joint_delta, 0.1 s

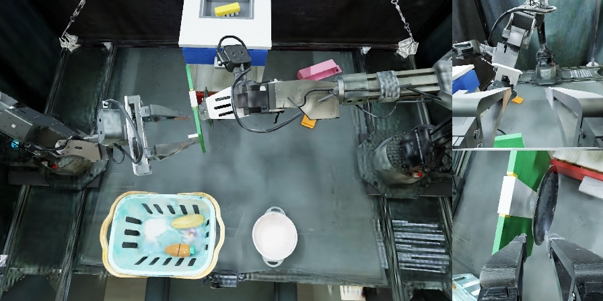R joints -1 8 4 -28 47 83, 71 44 199, 34 52 -78, 43 -83 -37, 18. L joints -25 -28 52 114 41 -114, -26 91 293, 21 -98 -6, -97 -20 -17, 41. Camera -244 3 777, 34 2 -94, 3 -100 -1

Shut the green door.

R500491502502502499499 L500500500500500500501
